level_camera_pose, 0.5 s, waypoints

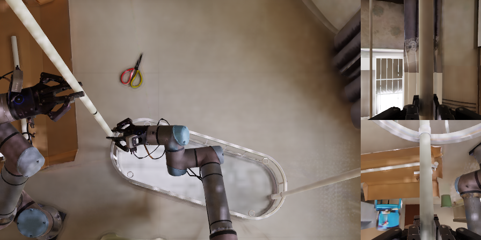R -256 1776 335, -94 34 7, -8 -1 -100, 22. L -253 1147 337, 96 0 27, -27 1 96, 21. Camera 2153, 1 98 22, 100 -1 0
R436944334406534507492499400022 L437787334596500527473501596021

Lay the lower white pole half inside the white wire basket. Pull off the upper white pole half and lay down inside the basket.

R436944334406534507492499400000 L426787363582500557443500582000
